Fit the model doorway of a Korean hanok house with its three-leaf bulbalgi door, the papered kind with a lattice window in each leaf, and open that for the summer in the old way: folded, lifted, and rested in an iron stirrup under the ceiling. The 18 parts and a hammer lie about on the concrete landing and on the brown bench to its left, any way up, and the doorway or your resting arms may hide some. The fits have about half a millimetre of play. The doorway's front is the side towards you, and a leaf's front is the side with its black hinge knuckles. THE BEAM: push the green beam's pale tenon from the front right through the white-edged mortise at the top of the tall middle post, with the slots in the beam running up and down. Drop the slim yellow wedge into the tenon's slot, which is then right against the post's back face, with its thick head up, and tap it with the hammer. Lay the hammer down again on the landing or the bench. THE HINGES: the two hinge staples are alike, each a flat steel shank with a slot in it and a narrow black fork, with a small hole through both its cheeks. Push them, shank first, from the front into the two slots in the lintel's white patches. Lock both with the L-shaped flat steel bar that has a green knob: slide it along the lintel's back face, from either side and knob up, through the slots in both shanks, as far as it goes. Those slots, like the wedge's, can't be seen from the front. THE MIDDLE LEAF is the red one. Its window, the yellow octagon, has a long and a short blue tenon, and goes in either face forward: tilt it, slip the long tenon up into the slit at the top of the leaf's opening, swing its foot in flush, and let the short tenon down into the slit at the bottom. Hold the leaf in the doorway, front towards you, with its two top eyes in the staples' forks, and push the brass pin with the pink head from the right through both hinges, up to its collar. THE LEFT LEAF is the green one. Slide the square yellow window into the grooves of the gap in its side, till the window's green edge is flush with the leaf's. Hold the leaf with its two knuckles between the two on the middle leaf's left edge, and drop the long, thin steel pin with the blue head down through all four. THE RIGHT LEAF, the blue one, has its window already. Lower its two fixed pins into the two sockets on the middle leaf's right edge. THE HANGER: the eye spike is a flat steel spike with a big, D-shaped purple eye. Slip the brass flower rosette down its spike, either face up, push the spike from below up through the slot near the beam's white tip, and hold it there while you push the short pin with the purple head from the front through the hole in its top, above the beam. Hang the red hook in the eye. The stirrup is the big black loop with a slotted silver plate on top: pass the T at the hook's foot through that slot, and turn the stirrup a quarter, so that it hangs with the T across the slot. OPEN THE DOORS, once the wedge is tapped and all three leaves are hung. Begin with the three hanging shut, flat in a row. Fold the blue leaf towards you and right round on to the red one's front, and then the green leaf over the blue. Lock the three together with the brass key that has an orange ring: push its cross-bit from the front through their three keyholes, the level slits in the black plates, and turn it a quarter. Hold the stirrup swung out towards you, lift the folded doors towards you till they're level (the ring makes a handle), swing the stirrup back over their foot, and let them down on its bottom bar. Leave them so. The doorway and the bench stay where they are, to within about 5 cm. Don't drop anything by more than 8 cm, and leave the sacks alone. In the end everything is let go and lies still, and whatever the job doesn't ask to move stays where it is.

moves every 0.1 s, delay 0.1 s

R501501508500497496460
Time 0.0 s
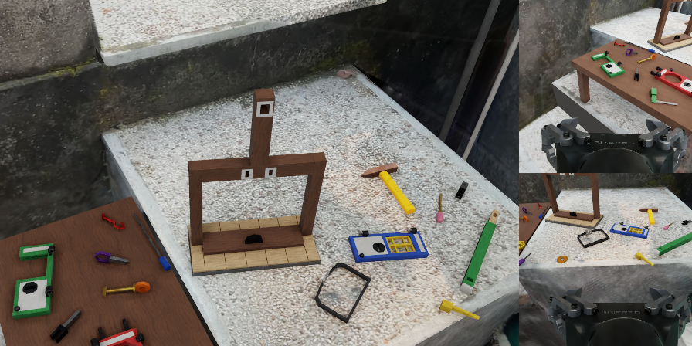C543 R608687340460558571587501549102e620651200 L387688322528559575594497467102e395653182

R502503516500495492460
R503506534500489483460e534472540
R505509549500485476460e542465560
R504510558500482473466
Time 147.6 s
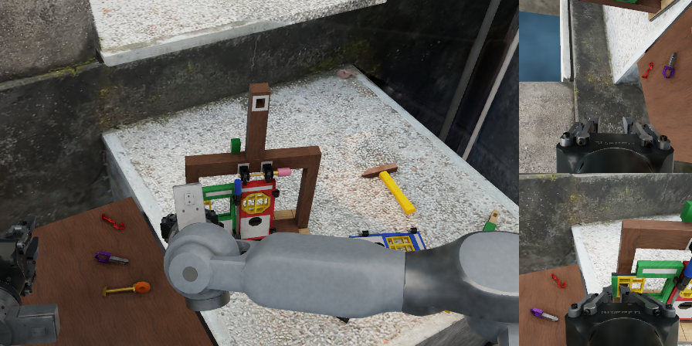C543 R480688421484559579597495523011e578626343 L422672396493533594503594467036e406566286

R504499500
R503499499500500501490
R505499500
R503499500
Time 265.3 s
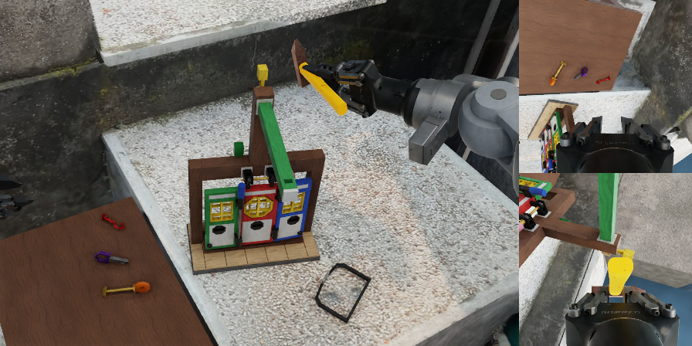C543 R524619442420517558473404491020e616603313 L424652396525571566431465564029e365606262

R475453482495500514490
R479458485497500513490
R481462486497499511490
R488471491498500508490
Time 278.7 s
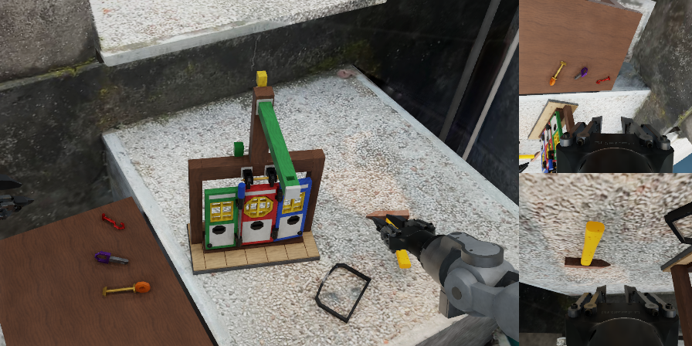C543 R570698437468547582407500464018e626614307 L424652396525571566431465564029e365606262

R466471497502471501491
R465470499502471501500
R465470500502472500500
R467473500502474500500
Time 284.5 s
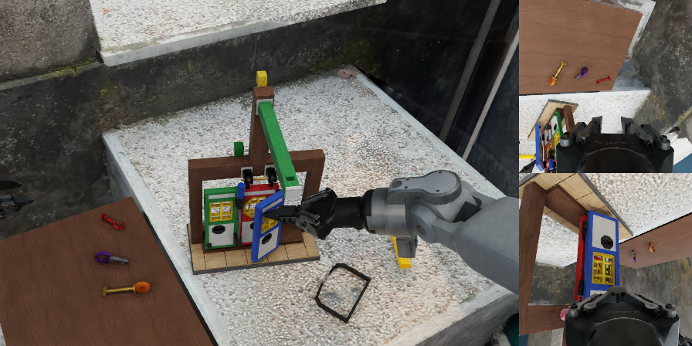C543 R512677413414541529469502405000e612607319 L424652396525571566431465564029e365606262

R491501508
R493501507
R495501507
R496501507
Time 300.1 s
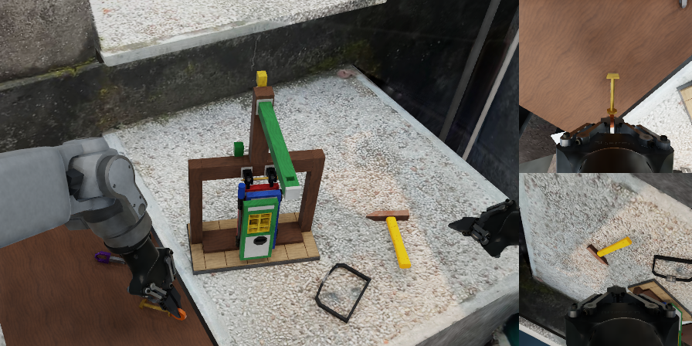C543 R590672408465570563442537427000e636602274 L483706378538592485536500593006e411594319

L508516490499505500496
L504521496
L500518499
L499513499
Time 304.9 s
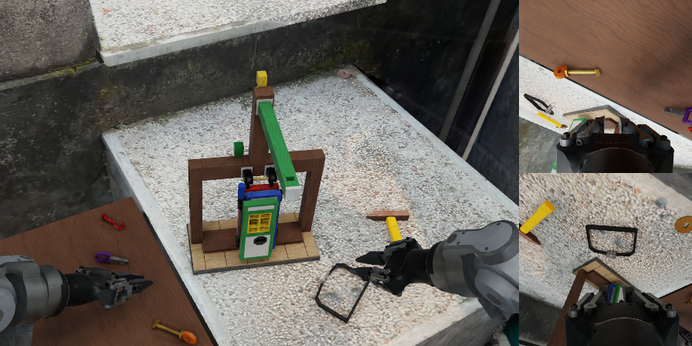C543 R549685394452571551446522419021e632599285 L465702395557558557419528552022e372612289

R467510487498497502500 L500498499503474499500
R467511486497497502500 L500499499504476503500
R467510487498497502500 L502500499505481509500
R467510487498497502500 L500500501506483514500
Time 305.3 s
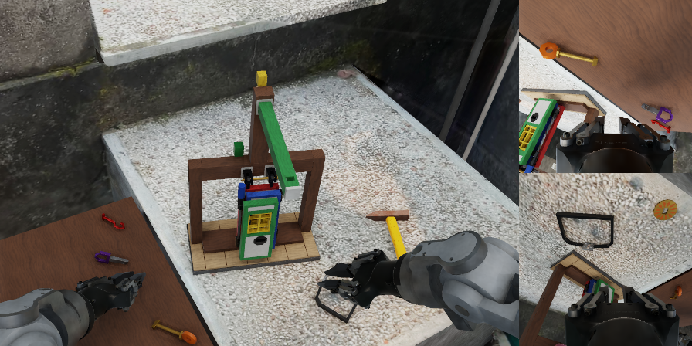C543 R536689389448571547448518416021e628598291 L461701397528555579405524518022e375612295

R467511486497497502500 L499499503503485514500
R467510487497498502500 L498500504499486513500
R467510487498498502500 L493499508488490506500
R467510486498497502500 L492499510477495499500e498492494
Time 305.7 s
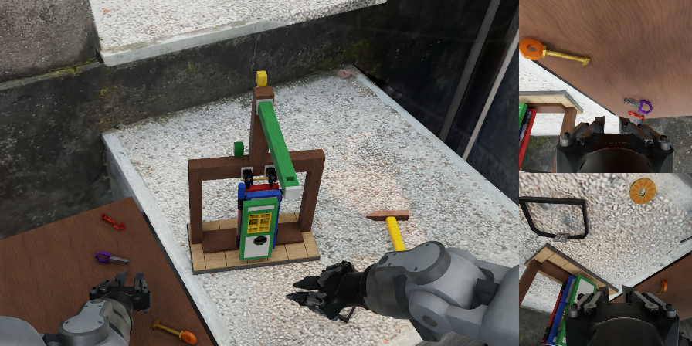C543 R523693385444571544450513415021e624597299 L458703398500559581400504496022e390608311

R467511485497497502500 L488489516481482499500e516493511
R467511486498497502500 L489489515486469502500
R467511486498497502500 L497495511486467504500
R468511486497497502500 L491495512487465504500
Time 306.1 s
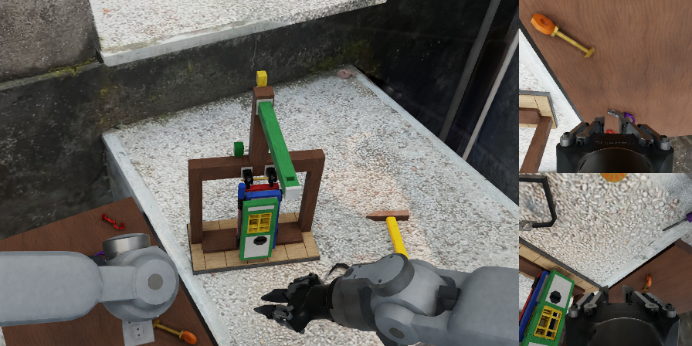C543 R510697380441570540452509413021e618597307 L454703400476579556406496465022e401605318

R468509487497497502500 L490495515490463498500e553496526
R470509489498497502500 L487496517494462492500e542497517
R473508491498498502500 L480493521498462489500
R476508492 L481495520500463485500
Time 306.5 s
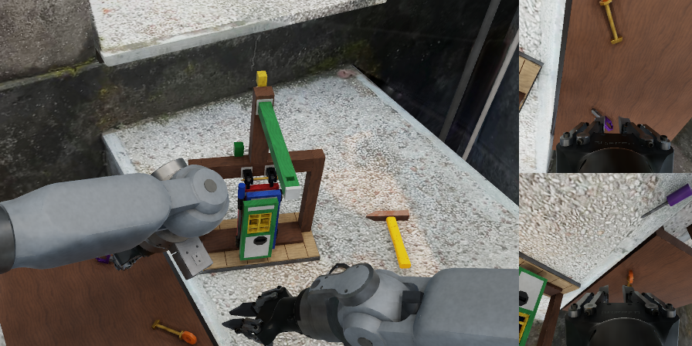C543 R498701376437570535455505411021e612598315 L450702403459588525436491424022e420605328

R479506493499498501500 L481497519502464483500
R482505493499498502500 L481497519503466482500e498504501
R486504496 L481498516502471485500e502500501
R488503496499499501500 L479495517501476491500
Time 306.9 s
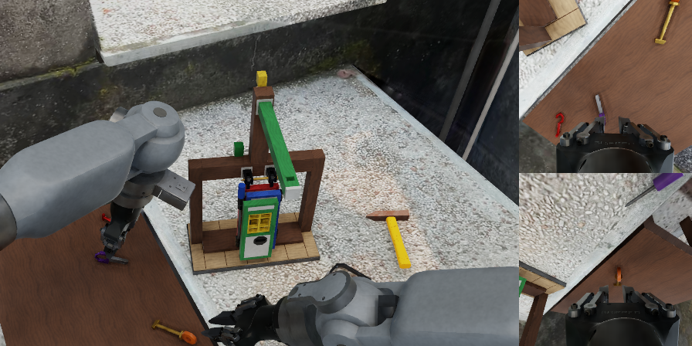C543 R490703373435569533457503410021e607599320 L445702408474596507479501402022e421609330

R491501497 L489497511500485493500
R495501500 L494500507500491495500
R497500501 L498499503500495498500e505497501
R498500501 L499499502e505495500
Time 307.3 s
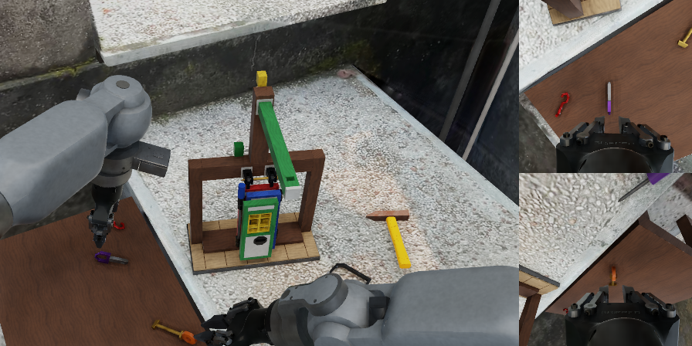C543 R488704372435569532458501409021e606600322 L441702412481598502499502400022e422611331

R498499501 L499499502
L498499501
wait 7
R499506501
R498512502499501499500
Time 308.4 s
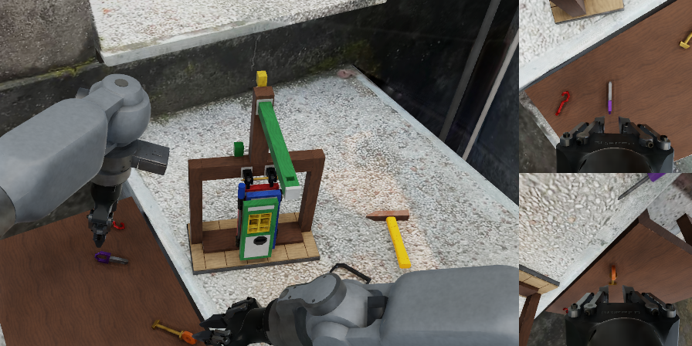C543 R487704372435569532457501410021e605600322 L440702412481598502501502400022e423610331

R498516502
R497516503
R496515503
R495514502
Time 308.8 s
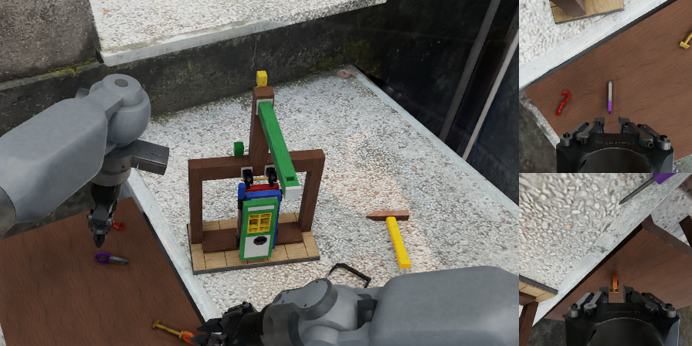C543 R485709373435569532457501410021e602603325 L440702412481598502501502400022e423610331

R496511502
R497507501
R499503501
hold
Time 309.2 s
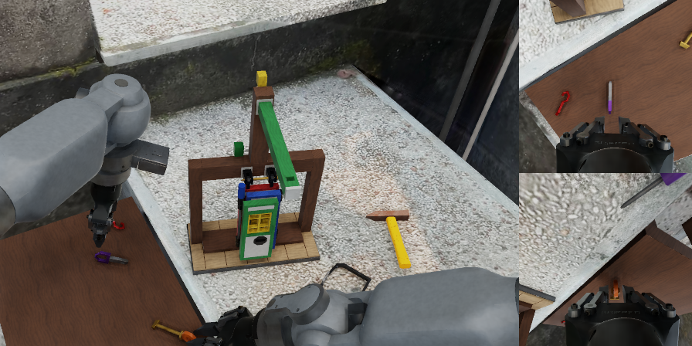C543 R484713374435570532456501410021e600605328 L440702412481598502501502400022e423610331

R500500501500500499479
R500500500500500499479
R500500500500500499487
R500500500500500500495
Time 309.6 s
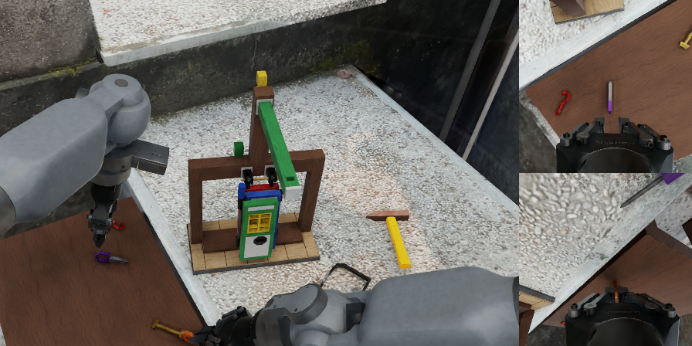C543 R484714374436570532456501410006e599605328 L440702412481598502501502400022e423610331

R500500500500499500495
R501500500500499500495
hold
hold
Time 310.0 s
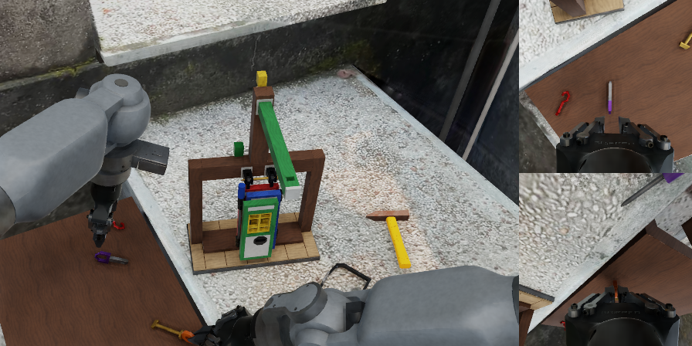C543 R484713374436570531457501410006e599604328 L440702412481598502501502400022e423610331

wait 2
R501492500
R501484500
R501474501501502500495
R503470502501504501495
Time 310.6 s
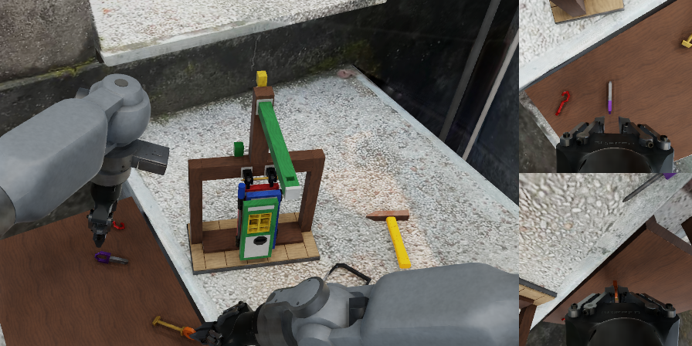C543 R485710375436570532456501410006e601603326 L440702412481598502501502400022e423610331

R512477509502512502495
R522487516503520502495
R531491518503527503495
R537489522504532505495
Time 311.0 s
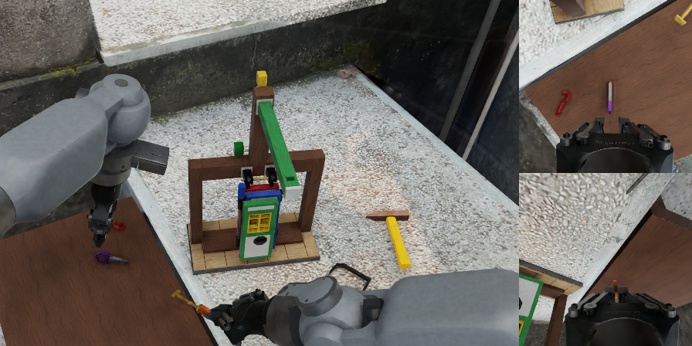C543 R492702381445567549436504423006e605601322 L440702412481598502501502400022e423610331

R538490521504533505495
R537493520504533504495
R529493517503527503495
R521495513502521503495
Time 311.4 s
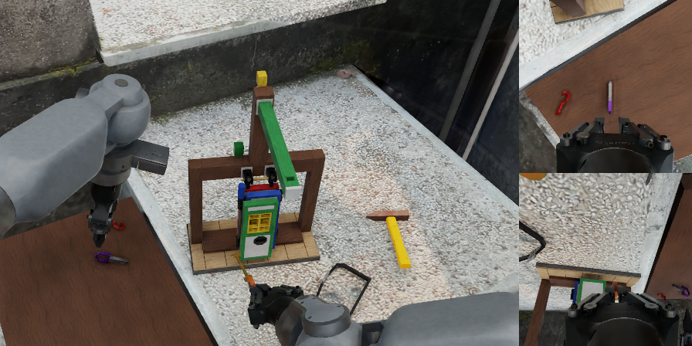C543 R510697392472560575407503463006e607604323 L440702412481598502501502400022e423610331

R513496509502514502495
R507499506501508501495
R503499503501503500495
hold
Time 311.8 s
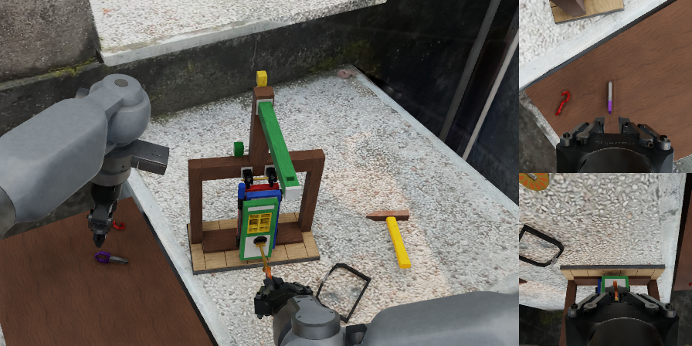C543 R516696396485558580402502481006e603605326 L440702412481598502501502400022e423610331

hold
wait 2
R500501499499501501495
R500502500498501501495
R500502502498501501495
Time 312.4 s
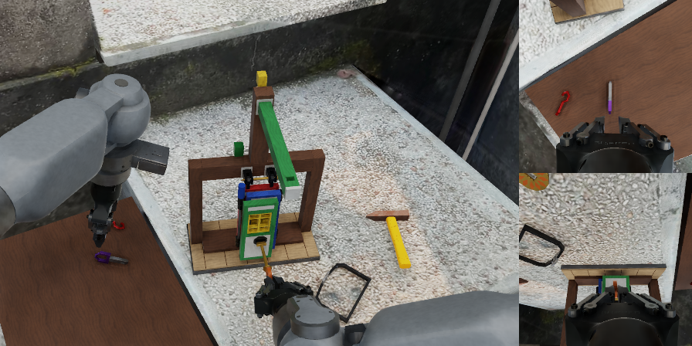C543 R516696396486558580402501482006e603605326 L440702412481598502501502400022e423610331

R499501505498502501495
R500501503
hold
hold
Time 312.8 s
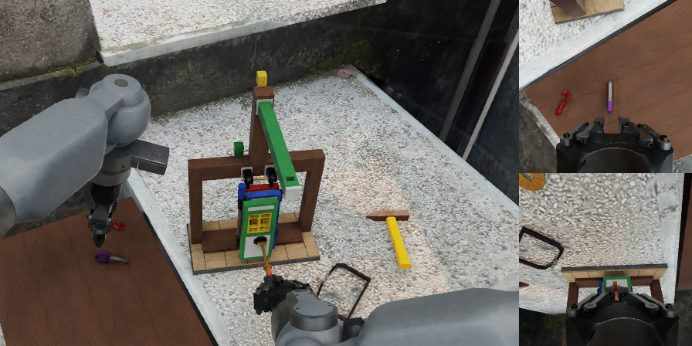C543 R516697397487559579401500484006e603605326 L440702412481598502501502400022e423610331

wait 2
R499500500500499500495
R499500502
R499500504
R499500506
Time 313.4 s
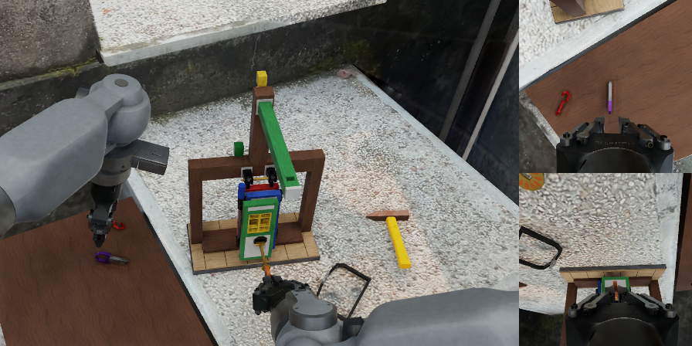C543 R516697397486559579401500483006e603605326 L440702412481598502501502400022e423610331

R499500505
R500500500
R500500500
hold
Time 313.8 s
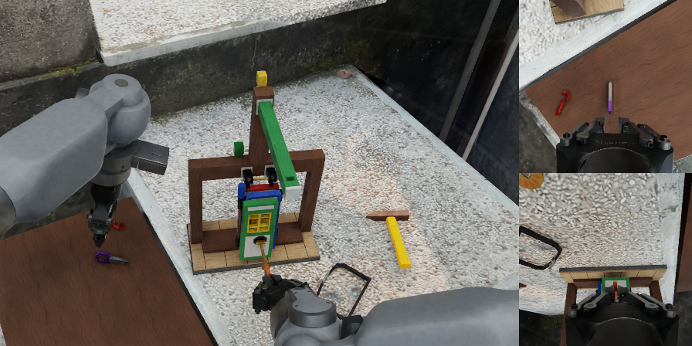C543 R516697398486560579401500483006e603606326 L440702412481598502501502400022e423610331

hold
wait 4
R500500497
R501500495
R501500495
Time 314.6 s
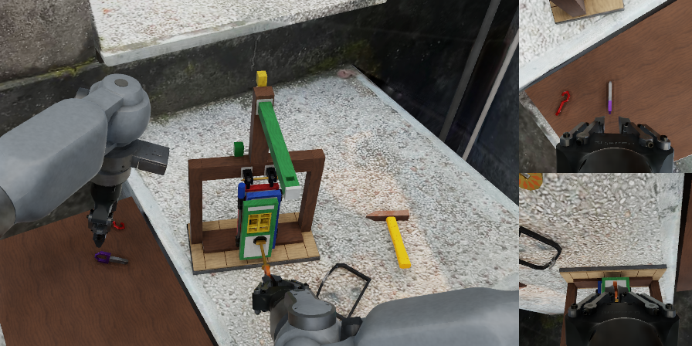C543 R516697397486559579401500483006e603606327 L440702412481598502501502400022e423610331

R501500497
R501499499
R501498500
R501498501
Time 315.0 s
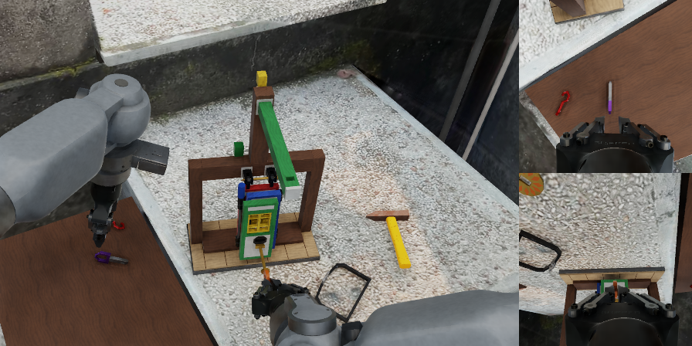C543 R516698396486559579402500483006e603606326 L440701412481598502501502400022e423610331

R501499501
R501499501
R501499501
R501499501
R501499501
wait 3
R502498501497499498495
R502498501495499496495
R500495506
R498497506
R498499505
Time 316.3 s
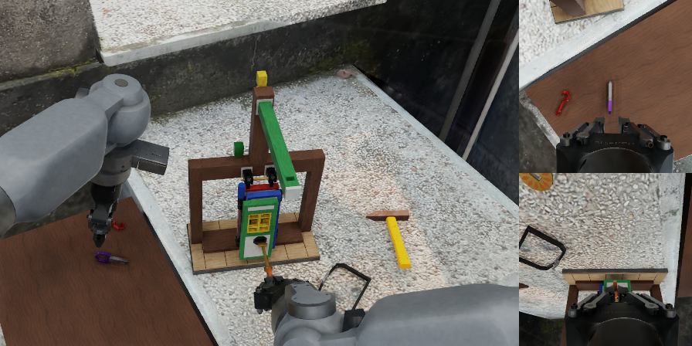C543 R517697397488563577402502482006e603604326 L440702412481598502501502400022e423610331

R497500504
R497500504
R497500505
R500500500
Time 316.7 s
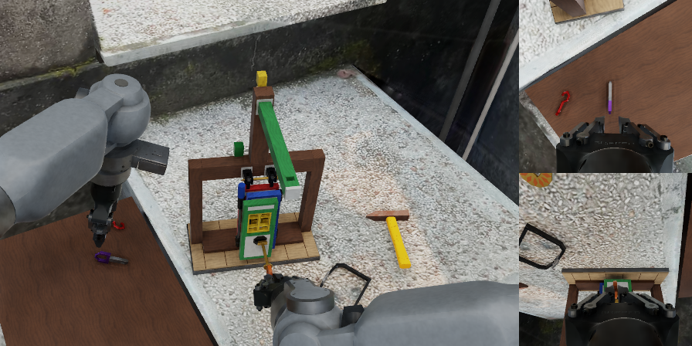C543 R517697398488564576402503482006e603604326 L440702412481598502501502400022e423610331

R500500500
hold
hold
hold
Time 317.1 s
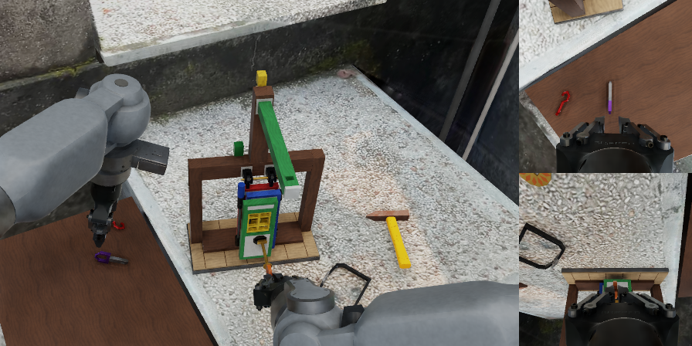C543 R516697398487563576402502482006e603604326 L440702412481598502501502400022e423610331

R500501498
R501500496
R501500494
R501500495
R500500498
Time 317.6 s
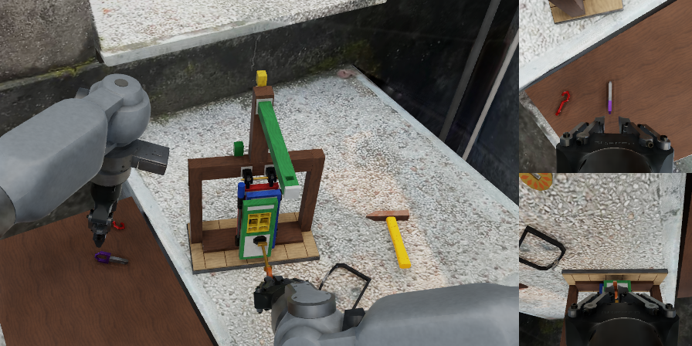C543 R517697397487563576402502482006e603604326 L440702412481598502501502400022e423610331

hold
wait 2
R500499500499500500495
R499497500
R498497502
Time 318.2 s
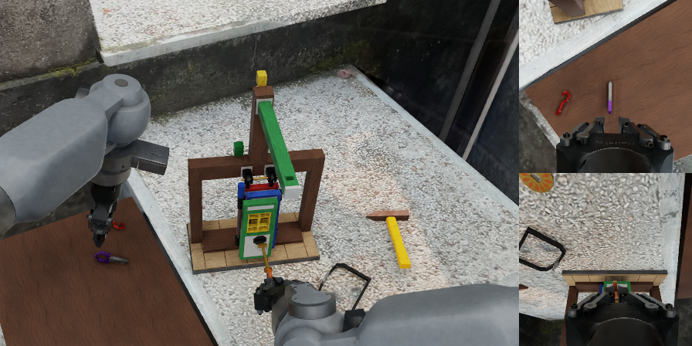C543 R517697396487564576402502482006e603604325 L440701412481598502501502400022e423610331

R498498505
R498499505
R497500504
R497500504
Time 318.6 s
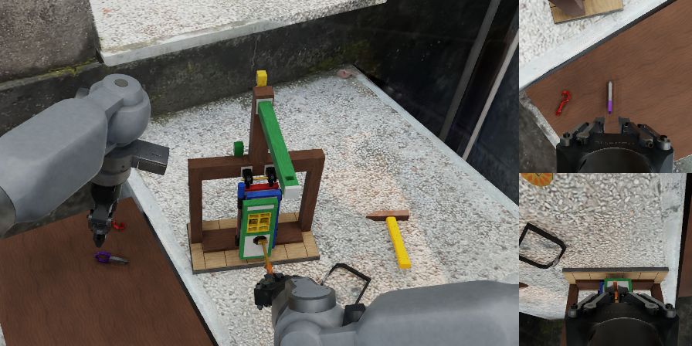C543 R517696398488564576402502482006e603604325 L440701412481598502501502400022e423610331

R497501504
R500500500
R500500500
hold
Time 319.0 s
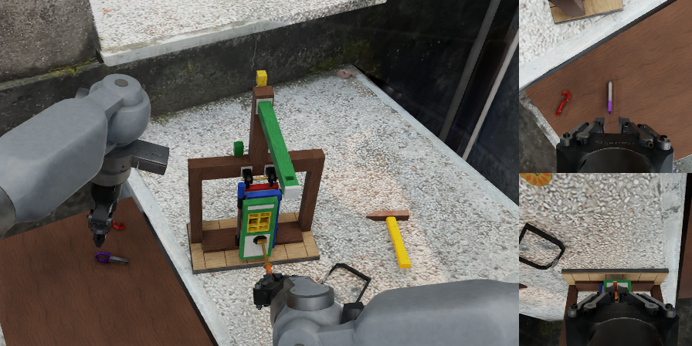C543 R516697398488564576402502482006e603604326 L440701412481598502501502400022e423610331

hold
hold
R500500498
R500500496
R501500494
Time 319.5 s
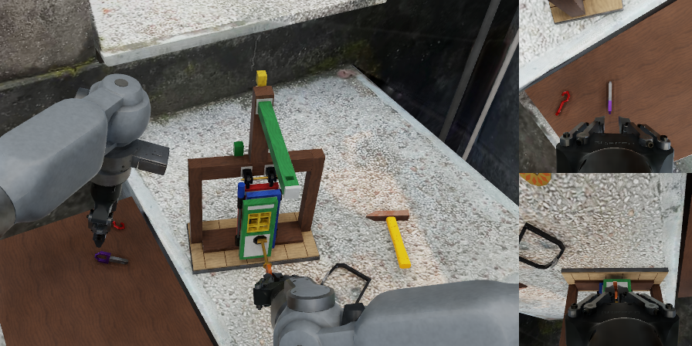C543 R516697398487564576402502482006e603604326 L440701412481598502501502400022e423610331

R501500495
R501500498
hold
hold
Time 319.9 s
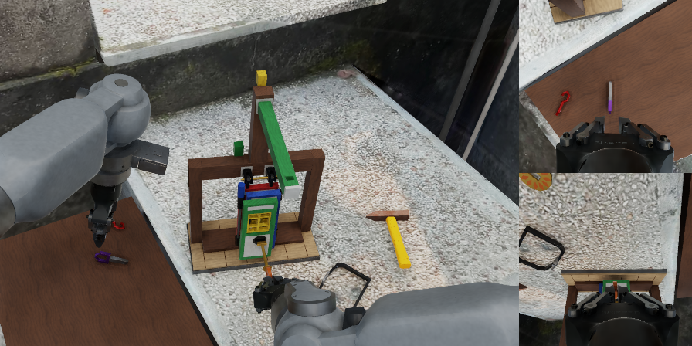C543 R516697397487564576402502482006e603604325 L440701412481598502501502400022e423610331

hold
R499501501499500499495
R498501503498500499495
R497500504
R498499503
hold
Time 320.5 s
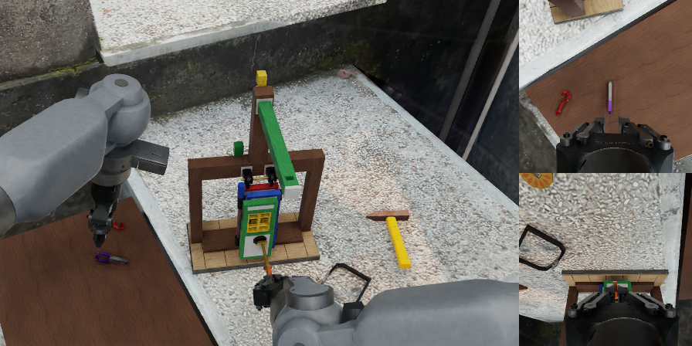C543 R516697398488565575402502482006e603604326 L440701412481598502501502400022e423610331

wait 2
R497500500
R496500500
R497500500
hold
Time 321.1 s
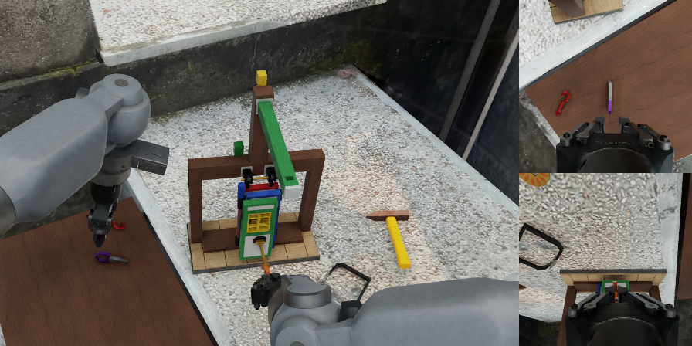C543 R515697398488565575402502482006e602603326 L440701412481598502501502400022e423610331

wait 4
R500500502
R499500504
R499500505
R499500504
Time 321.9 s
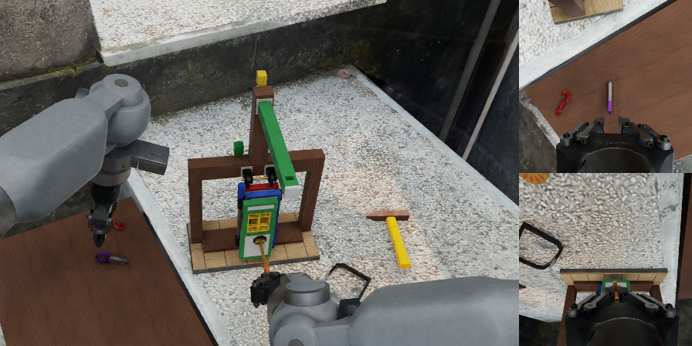C543 R515697399488565575402502482006e602604326 L440701412481598502501502400022e423610331

R499500504
R499500505
R499500505
R499500504499500500495
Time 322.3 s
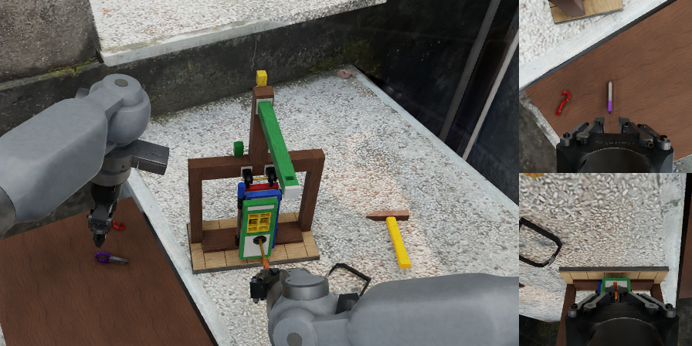C543 R515697401488565575402502482006e601604327 L440701412481598502501502400022e423610331

R499500504
R499500505
R499501505
R499501504
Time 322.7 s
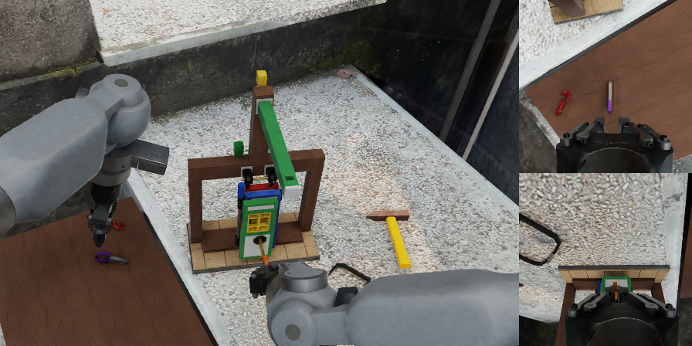C543 R515697403488566574402502482006e601604327 L440701412481598502501502400022e423610331

R498500504
R498500504
R499501505
R499501504
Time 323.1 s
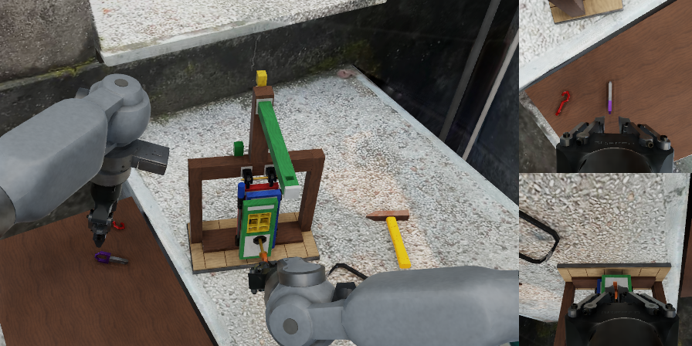C543 R514697404488566574402502482006e600604327 L440701412481598502501502400022e423610331

R499500504
R499500504
R499500504
R499501504
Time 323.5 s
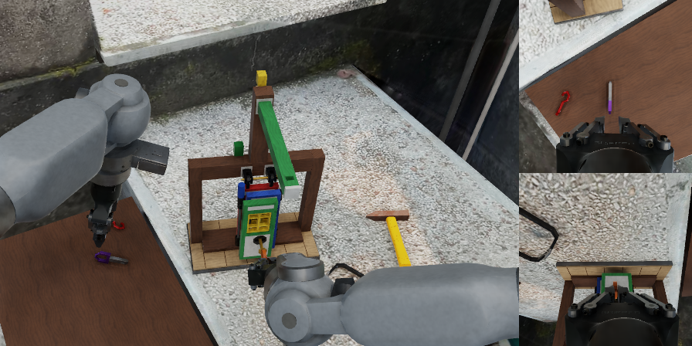C543 R514697406488566574402502482006e599604328 L440701412481598502501502400022e423610331

R499501504
R498500504
R498500505499500500495
R499500504
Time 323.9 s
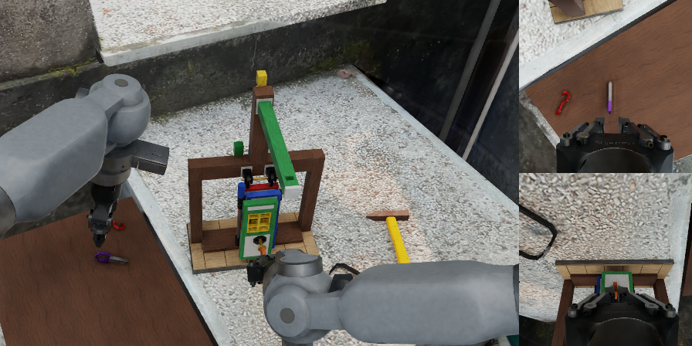C543 R514697408488566574402502482006e599604328 L440701412481598502501502400022e423610331

R499501504
R499501504
R499501505
R499500504
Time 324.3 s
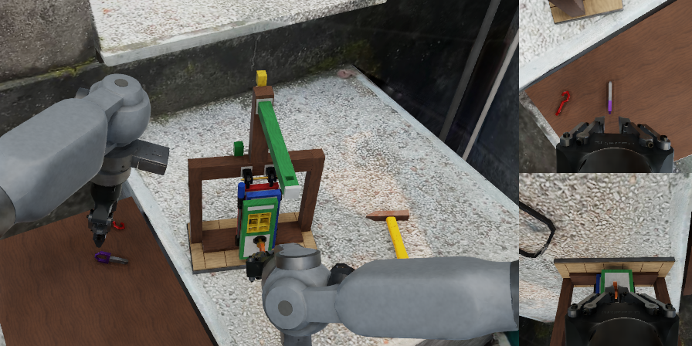C543 R513697410488566574402502482006e598604329 L440701412481598502501502400022e423610331

R499500504
R499500504
R499501505
R499501504
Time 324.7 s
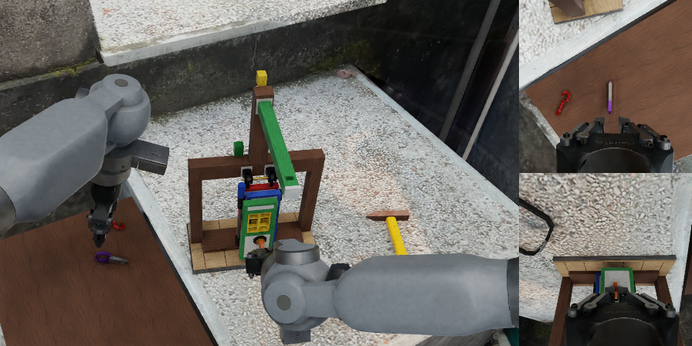C543 R513697411488566574402502482006e598604329 L440701412481598502501502400022e423610331

R499500502
R500500500
hold
R500500499
R501499498
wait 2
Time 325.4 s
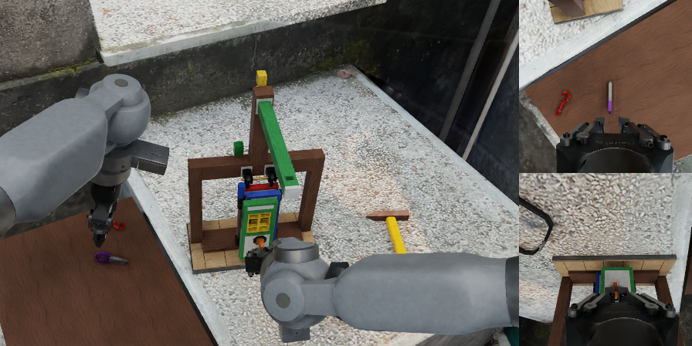C543 R513697412488566574402502482006e597604329 L440701412481598502501502400022e423610331

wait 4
R500501502
R499502504
R500501503
R500501501
hold
